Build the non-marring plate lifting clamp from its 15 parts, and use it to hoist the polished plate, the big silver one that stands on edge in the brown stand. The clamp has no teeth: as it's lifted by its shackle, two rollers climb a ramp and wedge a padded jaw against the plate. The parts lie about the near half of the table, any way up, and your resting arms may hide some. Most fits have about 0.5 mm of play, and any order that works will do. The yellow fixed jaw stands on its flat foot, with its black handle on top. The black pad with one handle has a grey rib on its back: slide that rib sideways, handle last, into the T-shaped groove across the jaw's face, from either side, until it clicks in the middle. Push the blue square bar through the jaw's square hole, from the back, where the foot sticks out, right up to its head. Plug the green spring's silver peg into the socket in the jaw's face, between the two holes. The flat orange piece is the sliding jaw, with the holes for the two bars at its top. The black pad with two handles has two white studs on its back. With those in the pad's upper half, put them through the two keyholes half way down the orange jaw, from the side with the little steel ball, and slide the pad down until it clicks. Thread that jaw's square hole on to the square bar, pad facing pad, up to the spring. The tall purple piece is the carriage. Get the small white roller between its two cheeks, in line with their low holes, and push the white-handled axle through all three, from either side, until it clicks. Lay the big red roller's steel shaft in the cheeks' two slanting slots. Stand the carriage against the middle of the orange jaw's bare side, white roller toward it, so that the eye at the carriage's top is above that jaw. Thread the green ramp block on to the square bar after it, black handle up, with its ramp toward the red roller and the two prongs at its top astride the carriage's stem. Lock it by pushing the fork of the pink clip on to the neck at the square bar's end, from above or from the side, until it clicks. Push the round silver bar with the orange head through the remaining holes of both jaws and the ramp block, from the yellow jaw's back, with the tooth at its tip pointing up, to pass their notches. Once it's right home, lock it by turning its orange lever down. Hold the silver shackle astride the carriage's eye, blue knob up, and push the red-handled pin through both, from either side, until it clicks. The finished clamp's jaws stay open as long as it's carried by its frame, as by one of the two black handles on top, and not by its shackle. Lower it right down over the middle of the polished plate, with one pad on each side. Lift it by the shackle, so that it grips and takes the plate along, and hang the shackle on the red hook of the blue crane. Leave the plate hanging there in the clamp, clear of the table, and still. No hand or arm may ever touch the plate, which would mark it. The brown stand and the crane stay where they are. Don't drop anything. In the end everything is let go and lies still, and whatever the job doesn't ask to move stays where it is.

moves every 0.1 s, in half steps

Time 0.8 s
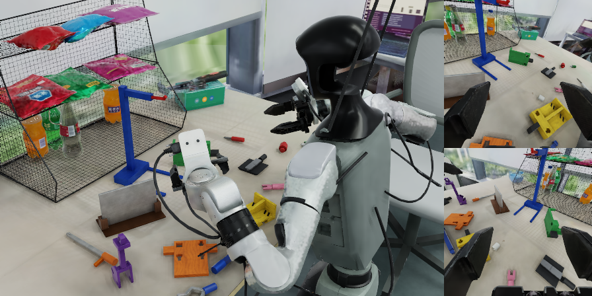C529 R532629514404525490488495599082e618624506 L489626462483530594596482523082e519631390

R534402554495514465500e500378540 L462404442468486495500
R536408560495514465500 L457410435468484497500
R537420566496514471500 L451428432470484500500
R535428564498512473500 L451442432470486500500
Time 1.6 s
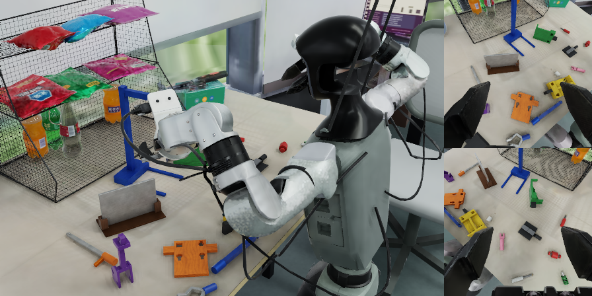C529 R543614531423564496497503600082e612599516 L476610442474564572592494539082e514602390

R534474560501514482500 L454482443479486505500
R532478559501512482500 L456484445481488507500
R530480557503512482500 L456486445479488507500
R522480544503512490500 L467486461487492506500
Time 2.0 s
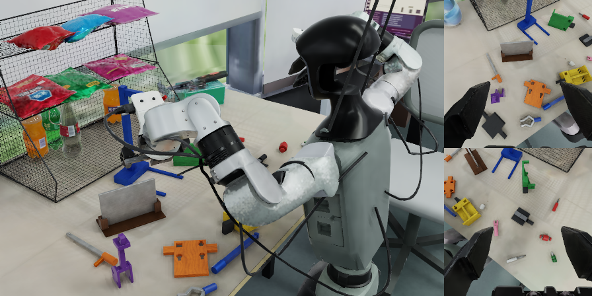C529 R548613538432573497501504600082e608595517 L471609434470572563590499544082e513598391

R518482539505510495500 L481488479493494505500
R517484535503508494500 L491490491
R517486535503506494500 L495492495
R514484530505506497500 L494492497
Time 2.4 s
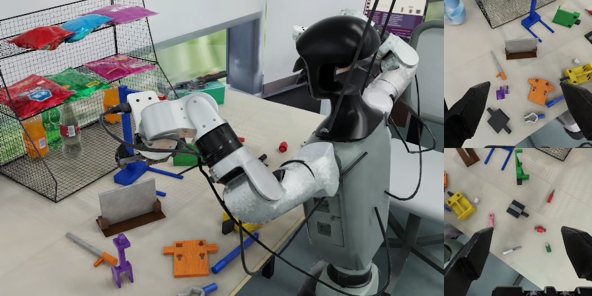C529 R551613543439579499504504600082e606593518 L469608432468573560589502545082e513598392

R512484528505506497500 L494492497
R511486524505506497500 L494492497
R511486524504506499500 L496494497
R511486524504506499500 L498494500
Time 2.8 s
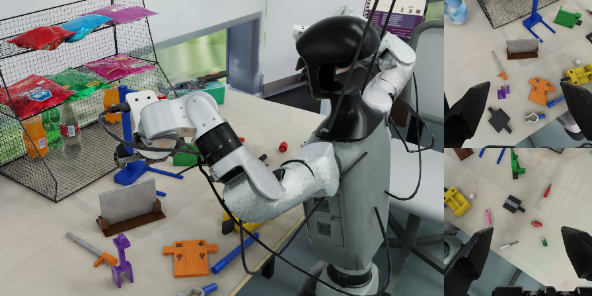C529 R553613546443582500506504600082e604592519 L468608432467573560589502546082e513597392

R507486521 L500496500
R504486517
R502486510503504505500
R501488508501502504500
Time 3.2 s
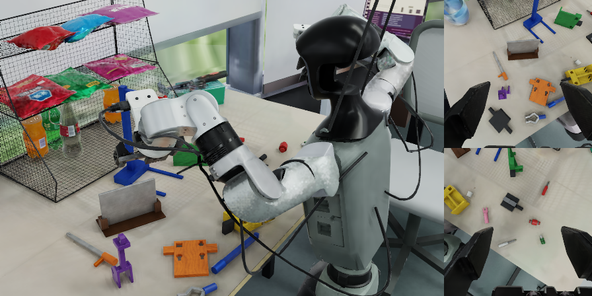C529 R554613547444583501507503600082e604592519 L468607432467573560589503546082e513597392

R501488508501502504500
R501488508503504507500
R501490506503504505500
R500494502
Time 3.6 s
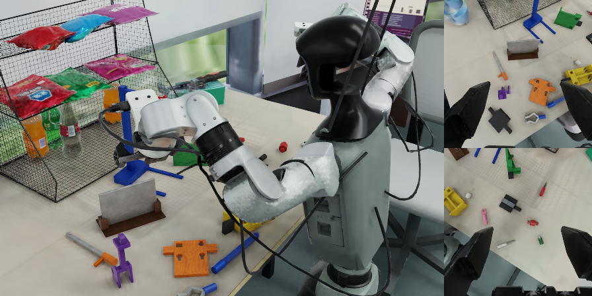C529 R554612548443582503508502600082e604592519 L468607432467573560589503546082e513597392

hold
hold
hold
R513520482500500500484 L511516510502512500500
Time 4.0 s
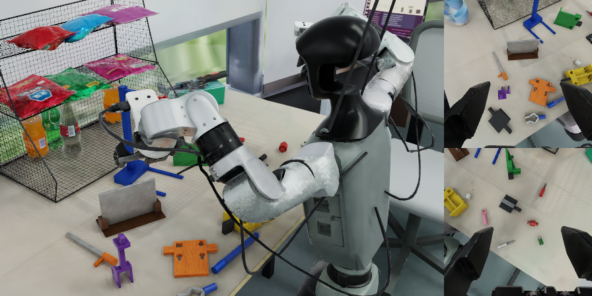C529 R554612548442582503508502600079e605593519 L468608432467573560589502546082e513598391

R527540466502500500484 L521534521504522499500
R531552454500498498491 L526542528504528499500
R524564449499496496500 L528542530504528499500
R521572451501498496500 L528542528504528499500
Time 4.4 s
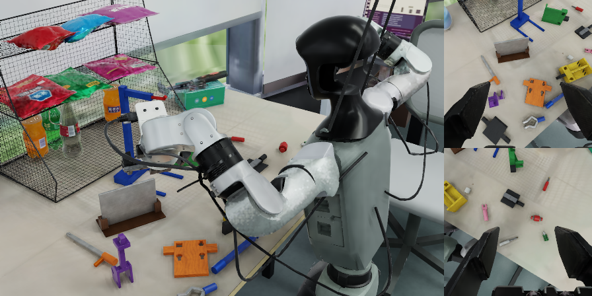C529 R560619542441580507510499600067e613597513 L472614435476570567594501533082e514602389

R524578449500500498500 L528544528504530499500
R514562460 L521532521502522498500
R513564466499498494500 L521532521502522498500
R516572472501500494500 L523536522504524499500
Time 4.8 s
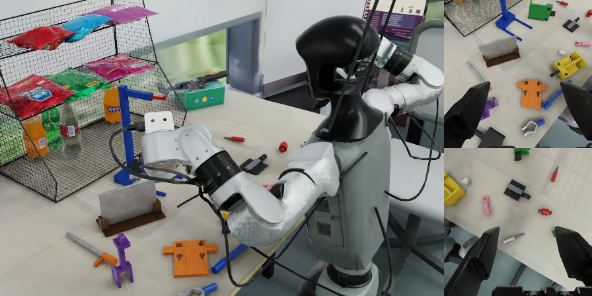C529 R563629536441580509511498599067e620603508 L476620439486569571598500520082e515606388

R523582471e533532452 L526542526504528499500
R516566476501498496500e524518461 L523532522504522499500
R515566484 L523532522504522499500
R513572492500492498500 L525534522504522499500
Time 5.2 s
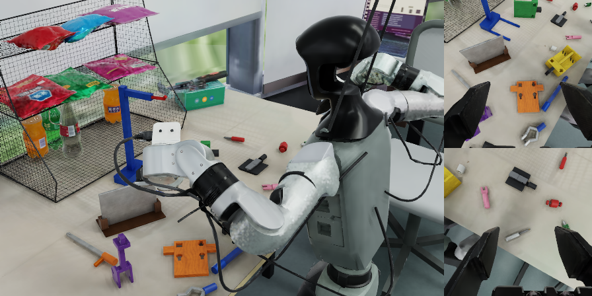C529 R566641532441580509512498599067e624608501 L479626442496568573600499506082e515609387

R521584497499492496500 L526540526504526499500
R517568496499492496500 L523532522504522499500
R510568503497486493500 L523532522507524497500
R502574512495478493500 L527538524507526497500e498494502
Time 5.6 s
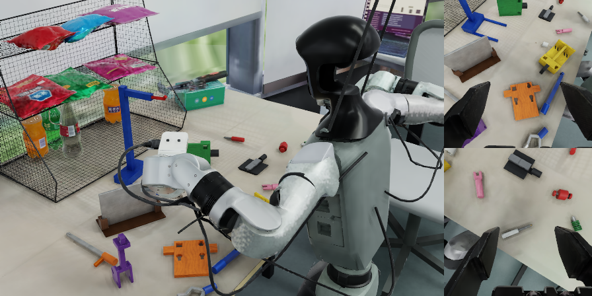C529 R568651533441580507509497600067e625611498 L482632445505567574600498494082e515610388

R502582516493474491500 L530542527509528497500e495490505
R489574519492466489500 L536550532509534497500
R479562519492460489500 L539554538510538498500
R482538511495470491500 L528542526507528497500
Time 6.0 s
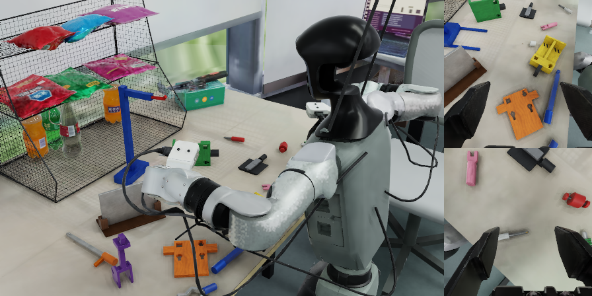C529 R565663539444583492487500599067e619613509 L488640452522564574596501471082e512609390

R485530508496470489500 L533552521505526493500
R473522506498464488500 L537564522503530490500
R474514508499470490500 L529548521503526494500
R479518503498472486500 L532558515499528496500
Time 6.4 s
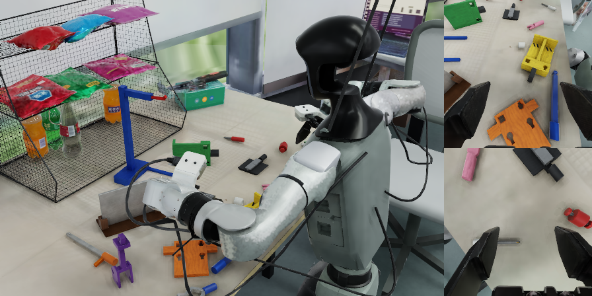C529 R559666541450585483470502595067e612613517 L493649456536560572590499456082e508618393

R471514506500466486500 L536558519503532496500
R479510505502470488500 L529544521504526499500
R485514504500470484500 L530546517502528498500
R475510506503466482500 L535552521502534498500
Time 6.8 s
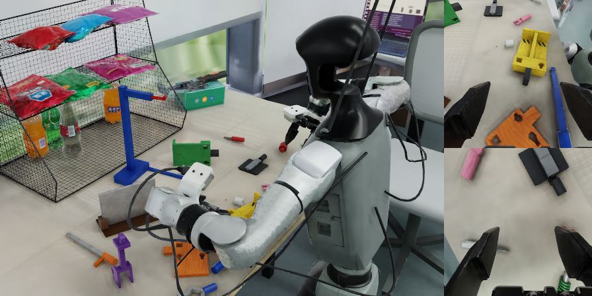C529 R552665543458587475452501588067e604613523 L498658461549557566581499441082e506626398

R476504509506472487500 L527540522504528499500
R489512506505472481500 L528544518502524500500
R483508508507468481500 L535548523504524499500
R474498510508472487500 L533538525504522499500e489518531
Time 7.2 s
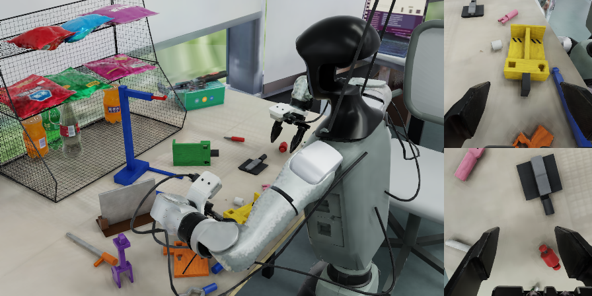C529 R545665545468590472436501577067e595617527 L504666465559555559571500430082e505633405

R484502514511474483500 L517520511502512500500e490496515
R478498515511474483500 L508506499
R471492518512474488500e445492514 L508498503
R488496512508482489500e466484509 L503494505
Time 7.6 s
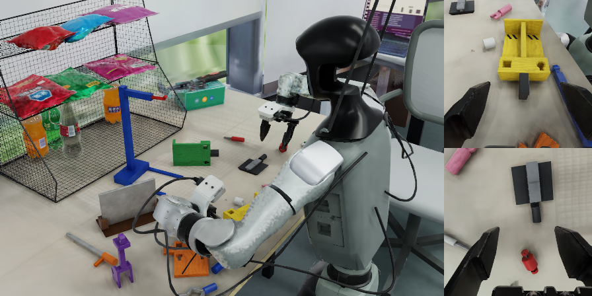C529 R539664547478594474426501567067e586619530 L505668465561556556568499427082e504633406

R497504508506486489500 L501492504
R489504504503490492500 L501492504
R485500508505490495500 L501494504
R487500508507490495500 L502496502e492486499
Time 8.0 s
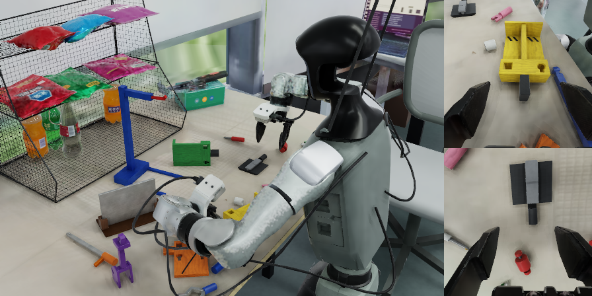C529 R537665548483595474422503563067e581618530 L505668466561555557568500427082e504633406

R487498508507490495500 Le492484499
R487498508507490497500e477482505
R487496508505492497500e477480505
R493498505502494498500
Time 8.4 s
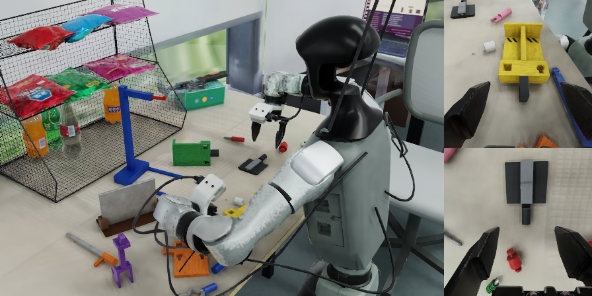C529 R535665549486596476419503559067e577616531 L505668466561555557568500427082e503631406

hold
hold
R494494499
R494492499
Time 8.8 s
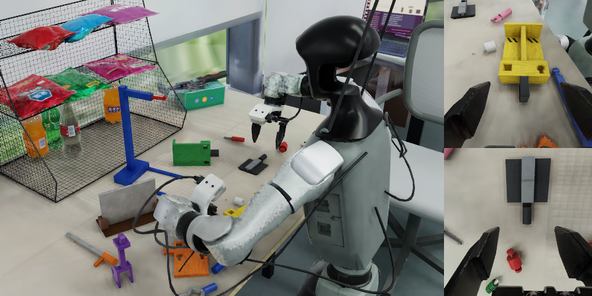C529 R535665550488596476419504558067e577616531 L505668466561555557568500427082e503631406

R496494499
R498496500
hold
hold
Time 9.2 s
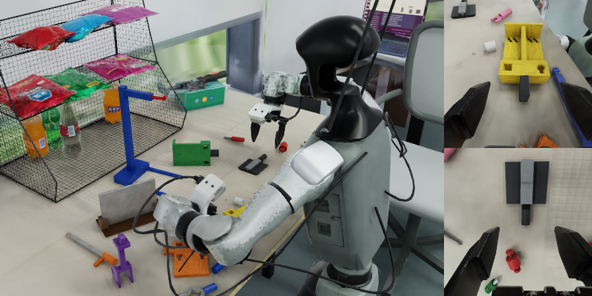C529 R535665549487596476418504557067e577616531 L505668466561555557568500427082e503631406

hold
hold
R498522500502502500469 L508512511
R496540501504504501469 L517520521500498502500
R498542500504504499482 L517522519
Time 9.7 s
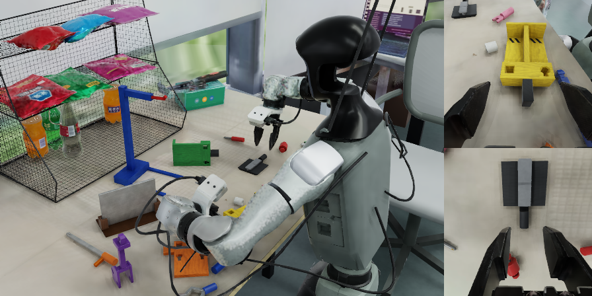C529 R533668549486596477419502558037e576617531 L506669468560555558569501428082e503632407

R500538498 L520522515
R502532498 L522522515
R501530496 L522522513
R502520498 L515516508
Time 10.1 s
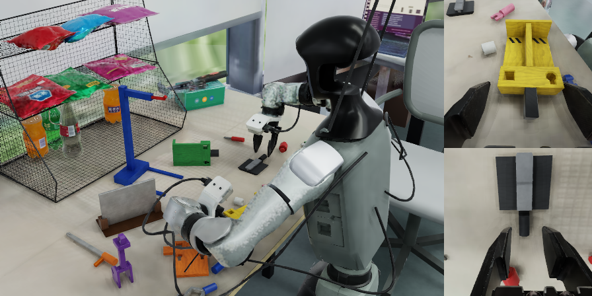C529 R533673549486596478419502559036e576619530 L509672471560555558569501428082e503634408

R502518498 L513514506
R502520498 L513512506
R503524496e492500499 L515514506
R504518499e494496501 L515514506
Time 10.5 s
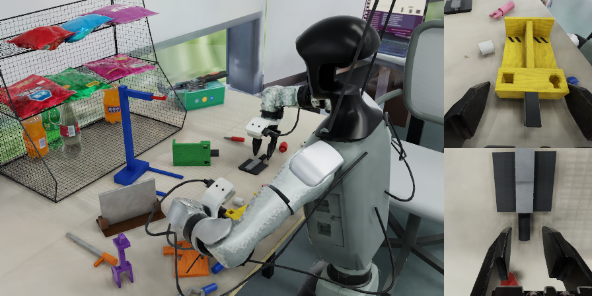C529 R533675548486597479419502559036e575620530 L510674472560556558569501428082e504635409

R505510497 L517514509
R504506501 L515512506
L512508504
L508506501
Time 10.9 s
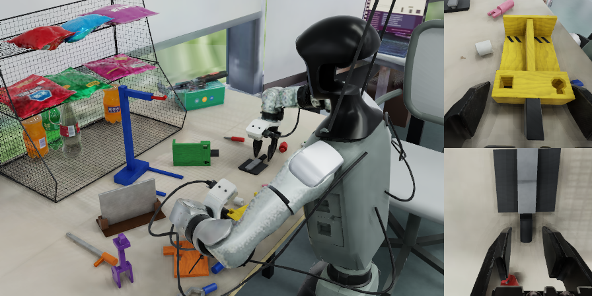C529 R533676548487597478419502559036e575619530 L511675473559556558569501428082e504636410

R500502500498500500464 L508504501
R500502498498500500464 L508504501
R500502498498500500479 L506504499
R502502498500500500487 L504502499
